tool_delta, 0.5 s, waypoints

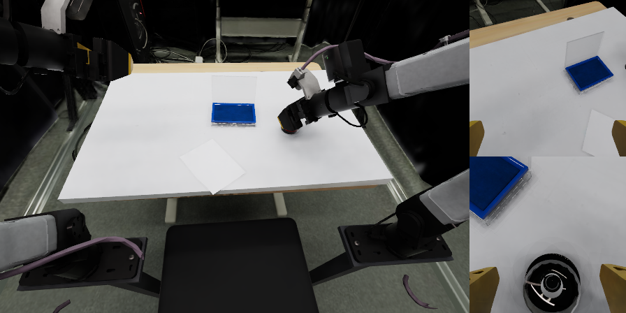R 176 404 453, -42 75 51, 78 1 63, 77. L -233 228 393, 47 55 69, 87 -17 -46, 94. Camera 462, 3 80 60, 100 -3 0

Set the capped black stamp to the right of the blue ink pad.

R501502500500500499485 L500500500
